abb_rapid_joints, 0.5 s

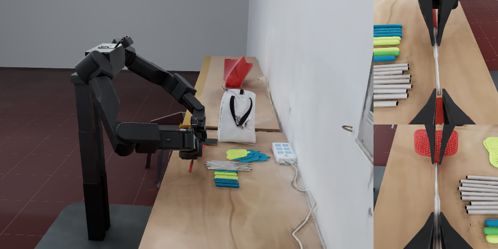R joints -39 38 50 -73 -25 64 16, 423 -149 70, 4 70 -71, 100 1 7, 8. L joints 54 -21 -85 67 42 -40 -8, 422 -48 69, -4 -81 -58, -100 6 -2, 8. Camera 573 -1763 821, -10 93 -34, 99 11 0
T_ROB_R: MoveAbsJ [-38.5,38.3,50.1,-72.9,-24.8,63.6,16.1], vmax, fine, tool0;
T_ROB_R: g_MoveTo 7.9;
T_ROB_L: MoveAbsJ [54.3,-20.5,-85.1,67.2,41.9,-40.0,-8.3], vmax, fine, tool0;
T_ROB_L: g_MoveTo 8.1;

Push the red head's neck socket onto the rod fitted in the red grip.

T_ROB_R: MoveAbsJ [-38.6,38.3,50.1,-72.7,-24.4,63.9,15.6], vmax, fine, tool0;
T_ROB_R: g_MoveTo 0.0;
T_ROB_L: MoveAbsJ [54.3,-19.8,-85.1,66.9,42.1,-39.8,-9.0], vmax, fine, tool0;
T_ROB_L: g_MoveTo 0.0;
